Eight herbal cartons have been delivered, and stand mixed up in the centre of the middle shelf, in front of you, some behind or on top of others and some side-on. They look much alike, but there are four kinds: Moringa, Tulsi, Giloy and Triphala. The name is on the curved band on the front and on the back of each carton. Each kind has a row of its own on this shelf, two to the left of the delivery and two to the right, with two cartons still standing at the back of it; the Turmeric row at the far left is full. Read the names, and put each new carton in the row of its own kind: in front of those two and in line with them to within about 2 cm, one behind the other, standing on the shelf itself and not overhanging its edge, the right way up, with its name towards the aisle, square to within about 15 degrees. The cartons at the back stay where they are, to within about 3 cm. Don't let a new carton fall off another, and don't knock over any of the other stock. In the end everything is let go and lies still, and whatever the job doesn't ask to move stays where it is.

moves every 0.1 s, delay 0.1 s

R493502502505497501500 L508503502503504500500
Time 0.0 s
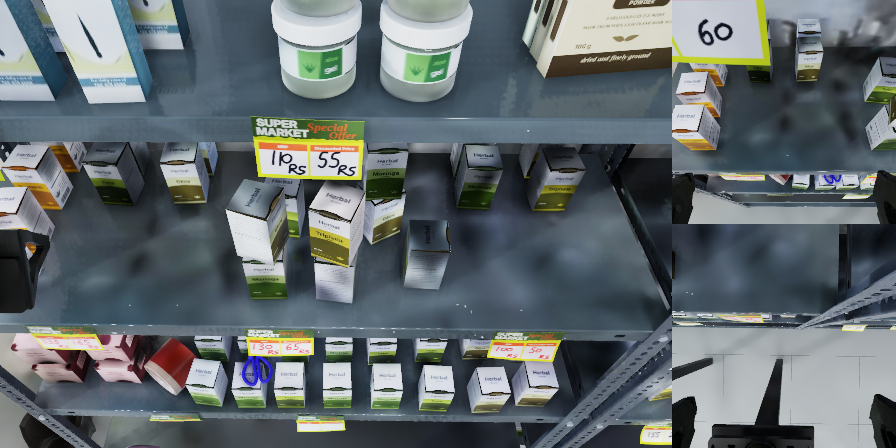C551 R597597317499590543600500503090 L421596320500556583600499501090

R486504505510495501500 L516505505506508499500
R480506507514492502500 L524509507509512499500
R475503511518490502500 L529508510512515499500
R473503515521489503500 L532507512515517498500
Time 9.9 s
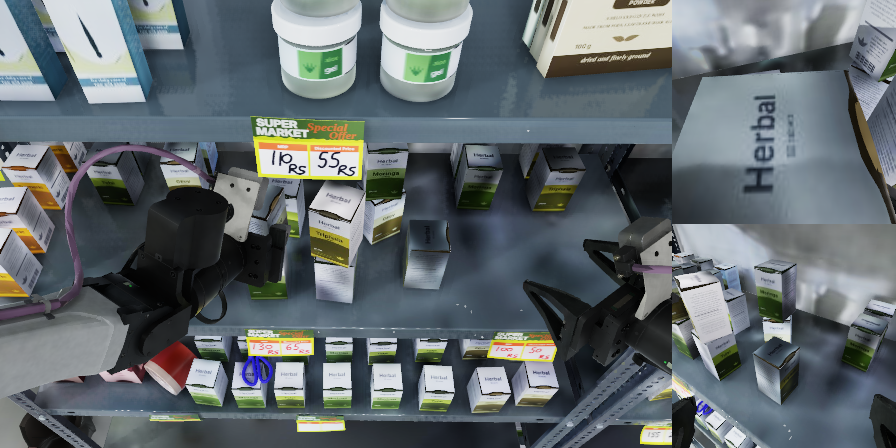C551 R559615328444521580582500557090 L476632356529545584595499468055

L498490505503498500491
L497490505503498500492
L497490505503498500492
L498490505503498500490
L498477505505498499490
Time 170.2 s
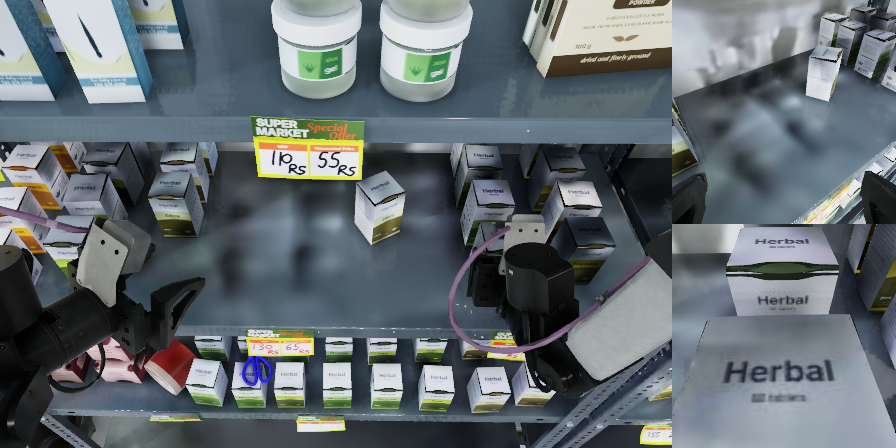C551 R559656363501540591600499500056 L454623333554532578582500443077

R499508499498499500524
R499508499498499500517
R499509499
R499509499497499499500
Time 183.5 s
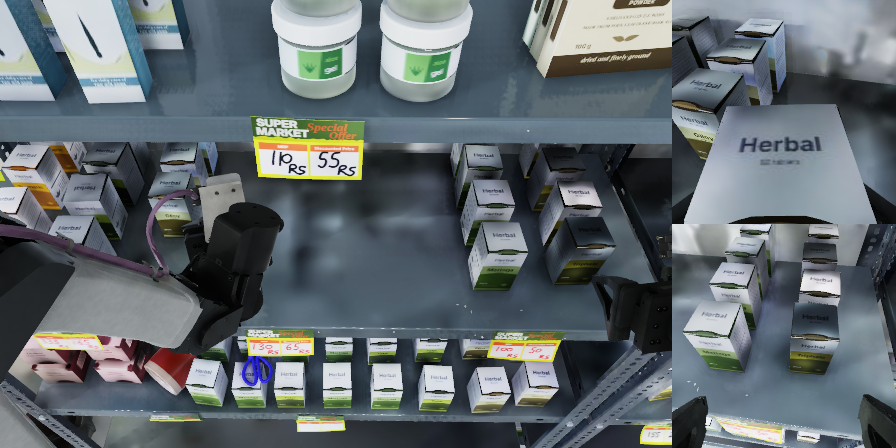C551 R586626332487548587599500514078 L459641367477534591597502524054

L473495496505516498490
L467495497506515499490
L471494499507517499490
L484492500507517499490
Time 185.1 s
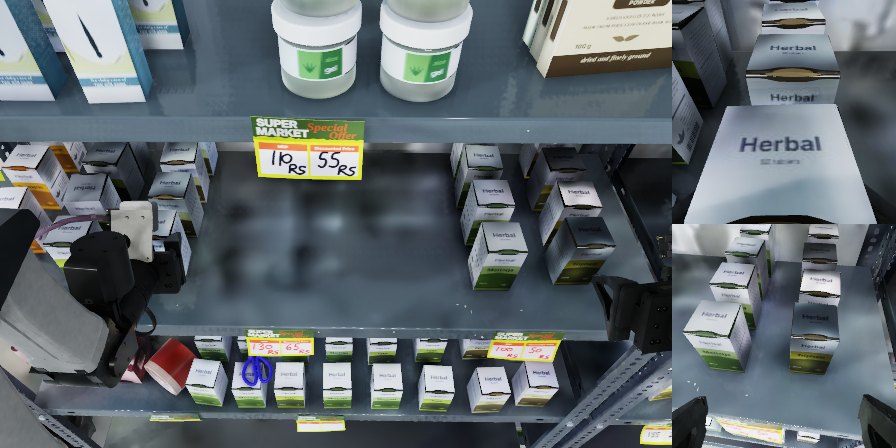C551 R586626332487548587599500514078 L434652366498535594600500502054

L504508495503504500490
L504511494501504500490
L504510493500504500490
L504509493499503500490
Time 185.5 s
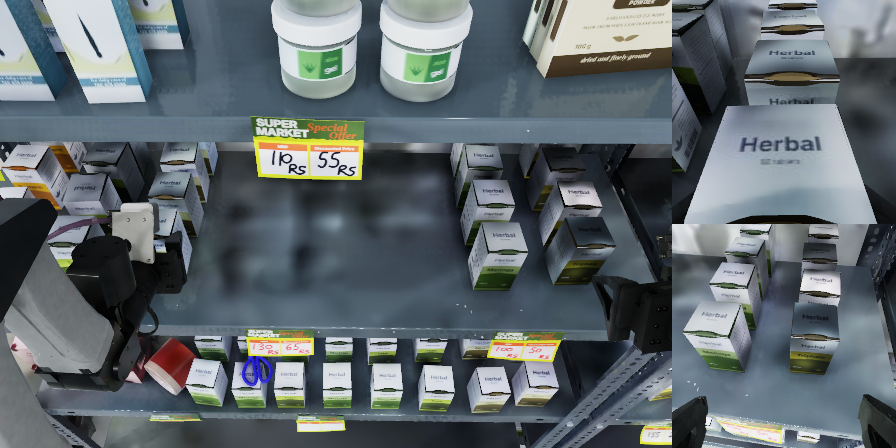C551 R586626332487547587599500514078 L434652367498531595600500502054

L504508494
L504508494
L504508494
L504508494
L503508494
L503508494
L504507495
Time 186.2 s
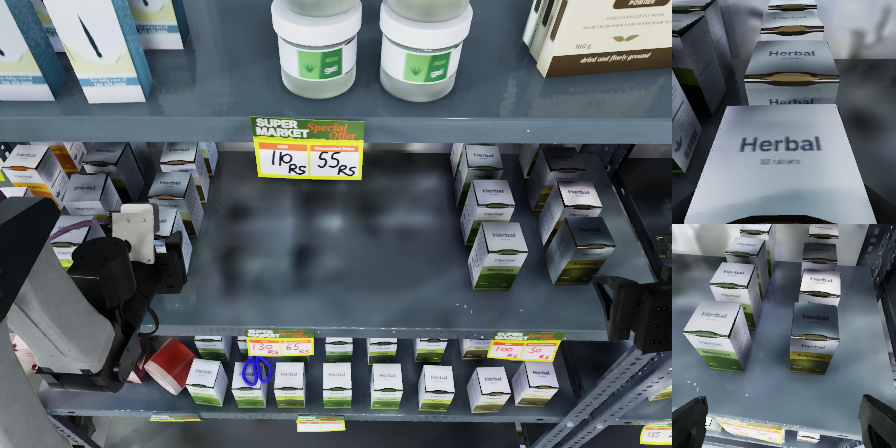C551 R586626332487547587599500514078 L434652367498531595600500502054

L504507495
L504507495
L503507495
L503507495
L504507495
L503507495
L503507495
L503507495
L503507495
L504507495
L503507495
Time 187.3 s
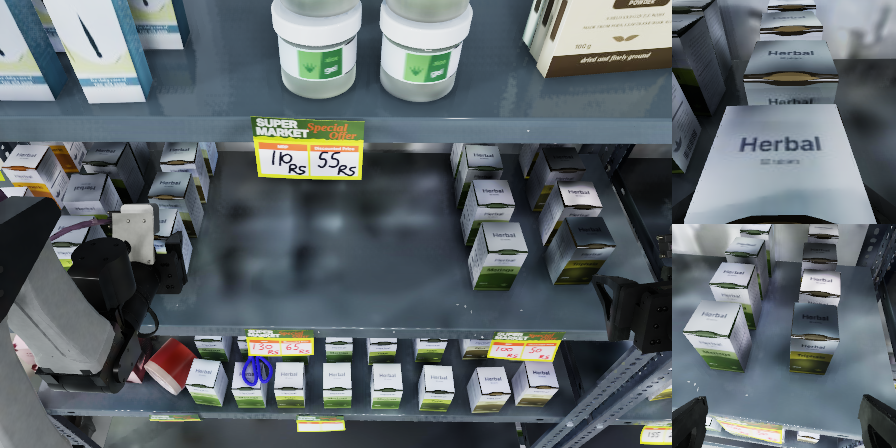C551 R586626332487547587599500514078 L434652366499531595600500501054

L503507496
L502507496
L502507496
L502507496
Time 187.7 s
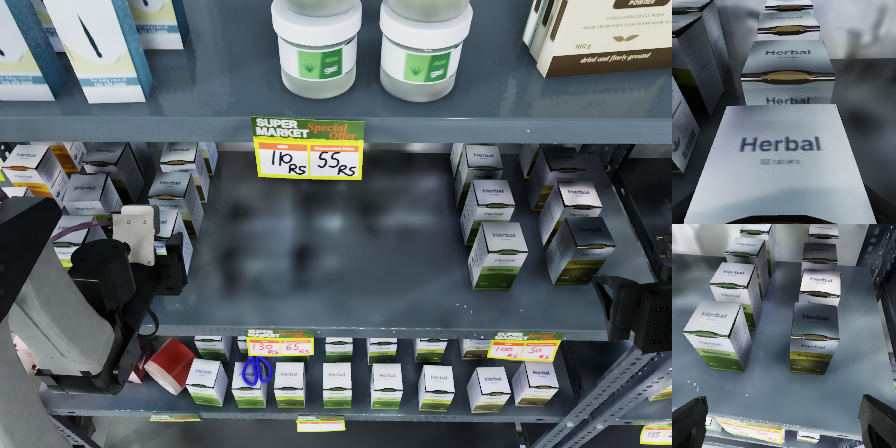C551 R586626332487547587599500514078 L434652366499531595600501500054

L502507496
L502507497
L502507497
L502507497
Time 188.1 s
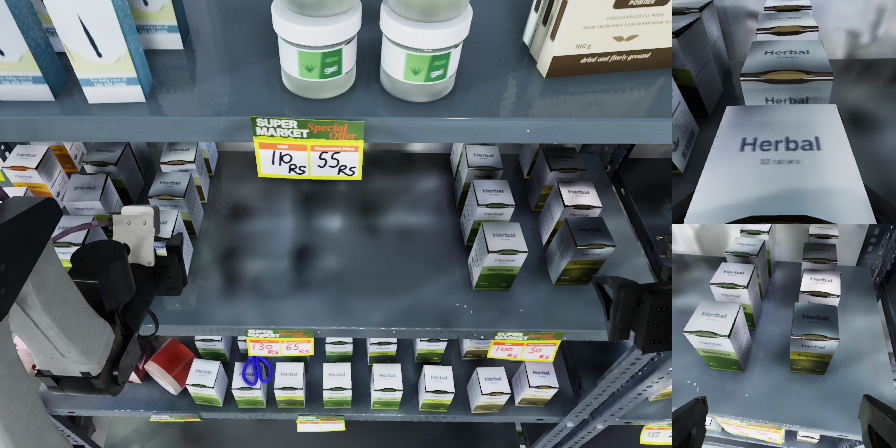C551 R586626332487547587599500514078 L434652366500530595600501500054

L501507497
L501507497497500500525
L501507497497500500525
L501505498498500500517
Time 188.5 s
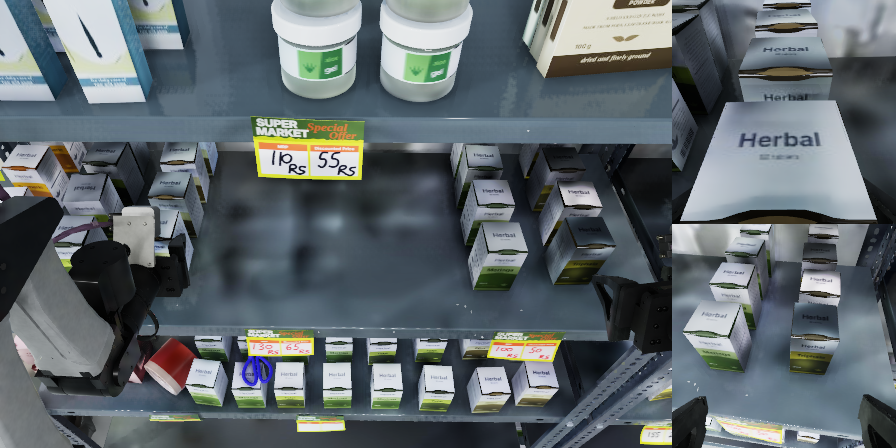C551 R586626332487547587599500514078 L435654365500534594600500500077

L500498502
L499494503
L499493503503499500500
L498492496500499500500
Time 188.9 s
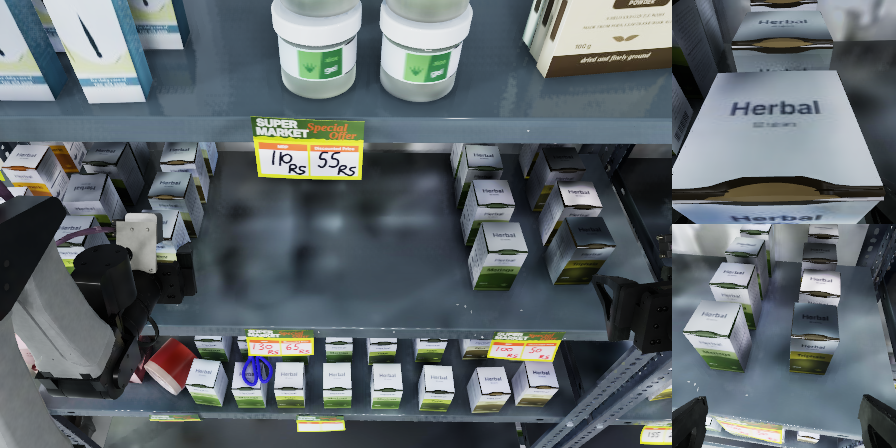C551 R586626332487547587599500514078 L435656364501536593600500499077

L498492490498499500500
L498489487497498500500
L498485489498498500500
L498487489497498500500
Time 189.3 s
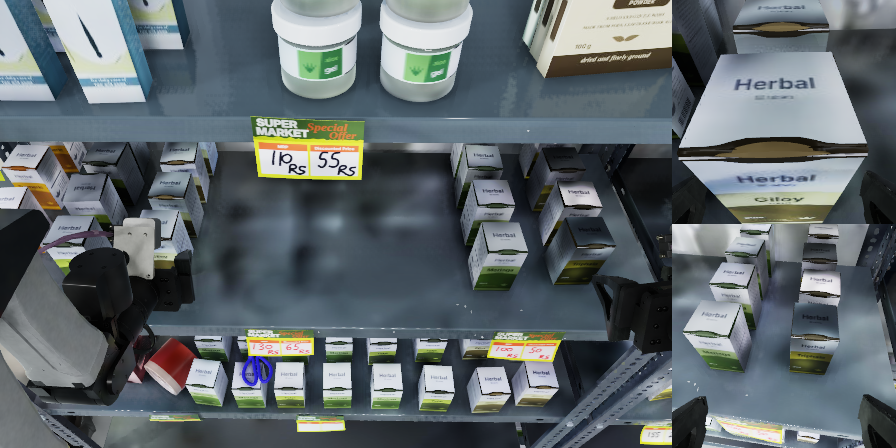C551 R586626332487547587599500514078 L435655360501539592600500499077

L498490488495498500500
L498493488494498500500
L498494488494498500500
L498495487494498500500
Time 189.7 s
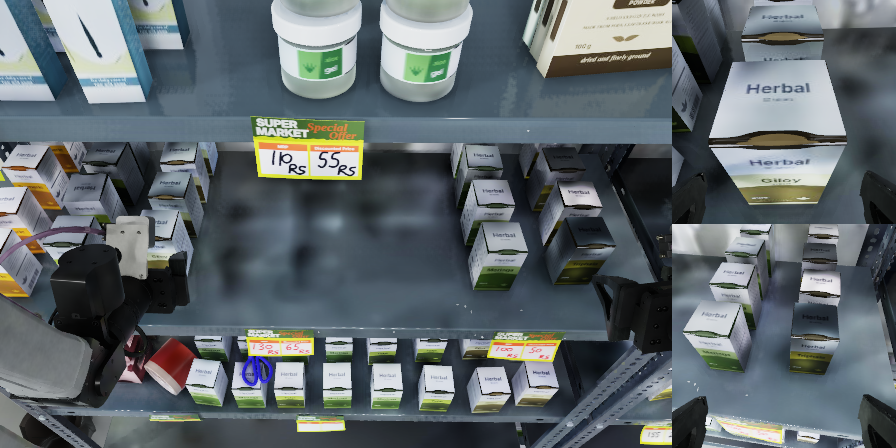C551 R586626332487547587599500514078 L435652357501544590600500499077

L498495487494498500500
L498491486495498500500
L499487485495498500500
L499480485497498501500
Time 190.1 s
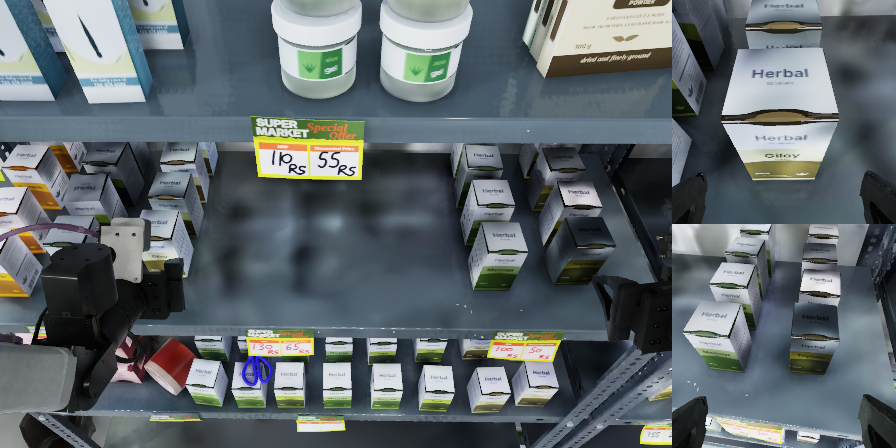C551 R586626332487547587599500514078 L435650352501549587600500499077

L499476486498498501500
L498477488
L497479489498498501500
L496482491
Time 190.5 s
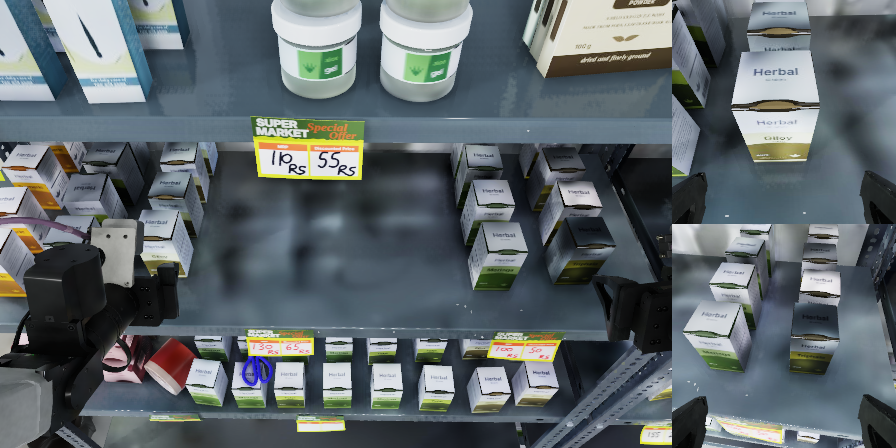C551 R586626332487547587599500514078 L435645346502551586600499498077

L497484493
L497486497
L498485502
L498484505503498501500
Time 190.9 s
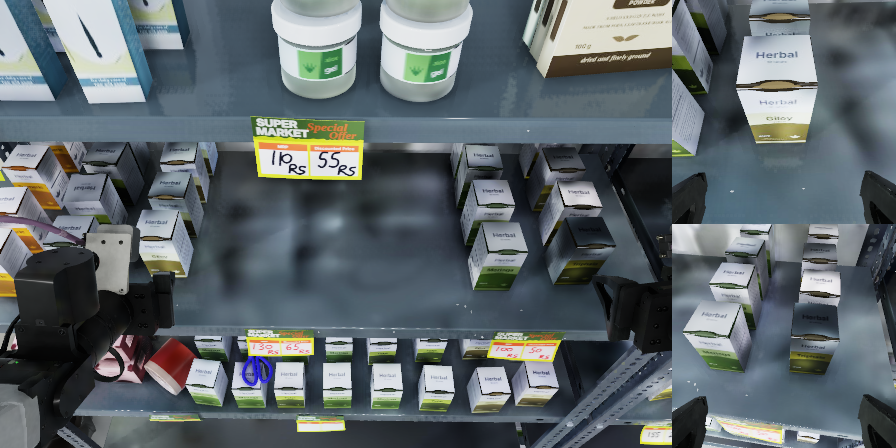C551 R586626332487547587599500514078 L435646343502555584600500498077

L498481507505498500500
L498479509506498500500
L498478510507498500500
L498477510507498500500
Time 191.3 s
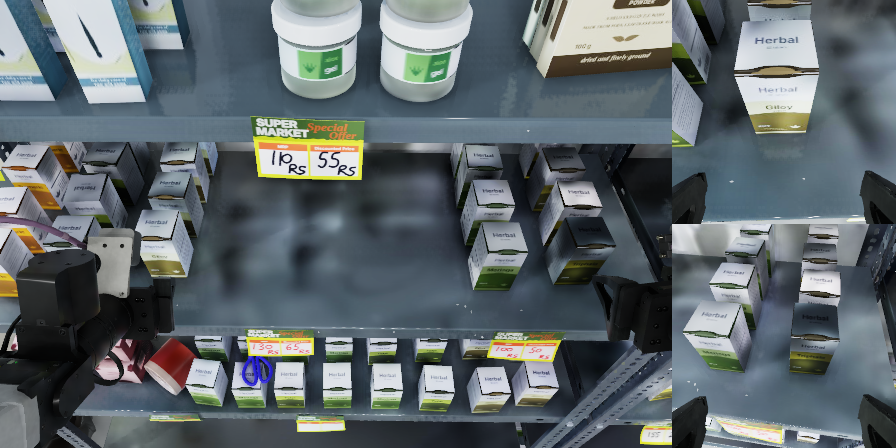C551 R586626332487547587599500514078 L435647342502557582600500498077

L498477510507498501500
L498477510507498501500
L498477510507498501500
L498477510507498500500
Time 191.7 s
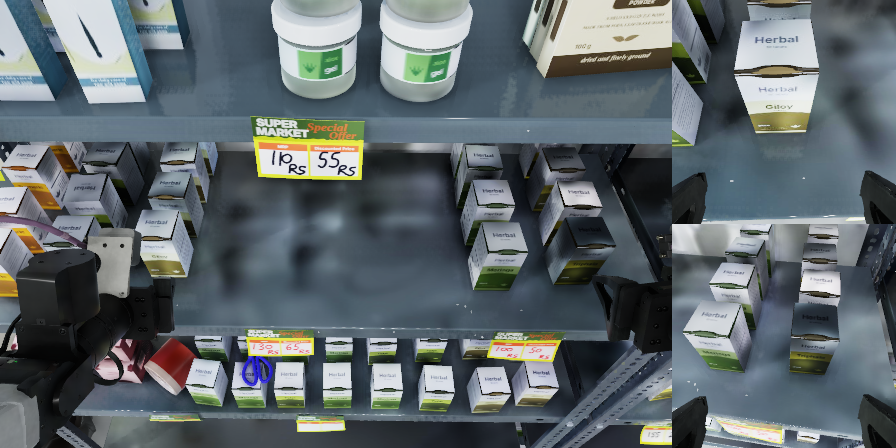C551 R586626332487547587599500514078 L435647342502557582600500498077

L498477510508498500500
L498477510508498500500
L498477510508498501500
L498477510508498501500
L498477510508498500500
L498477510508498500500
L498477510508498500500
L498477510508498501500
L498477510508498501500
L498477510508498500500
L498477510508498500500
L498477510508498500500
L497477510508498501500
L498477510508498501500
L498477510508498500500
L498477510508498500500
L498477510508498500500
L498477510508498501500
L498477510508498501500
L498477510508498501500
L498477510508498500500
L498477510508498500500
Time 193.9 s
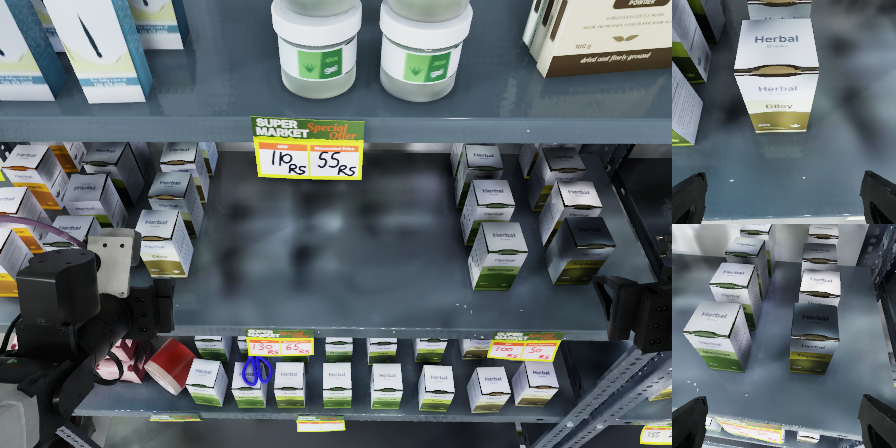C551 R586626332487547587599500514078 L435646342502557582600500498077

L498479510507498500500
L498481509506498500500
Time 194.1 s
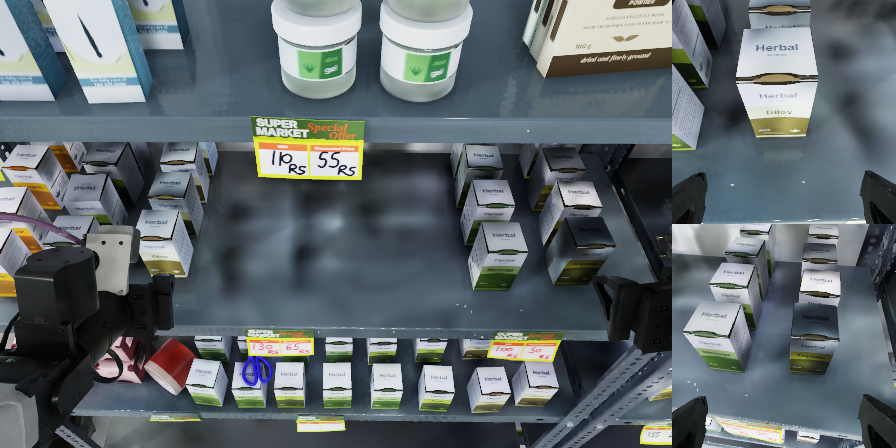C551 R586626332487547587599500514078 L435646342502556583600500498077

done
